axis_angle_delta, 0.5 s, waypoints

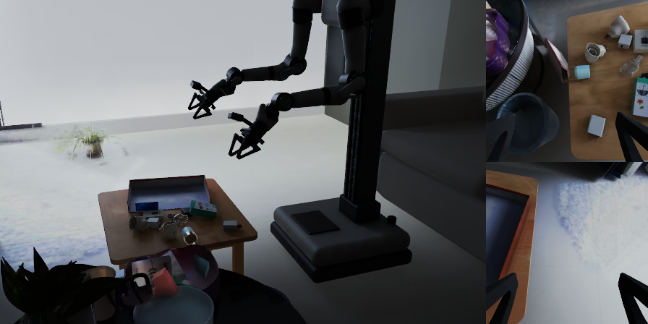R 600 -281 300, 76 -14 -64, 0 -98 22, 89. L 595 288 290, 75 14 -65, -1 -98 -22, 89. Base. Camera 1082 1734 820, -31 -89 -34, -94 33 0

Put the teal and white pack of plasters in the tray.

right gripper: 8.9
left rotation: 0.31 -0.94 -0.14 0.1
base: 2.2 -1.1 -0.5
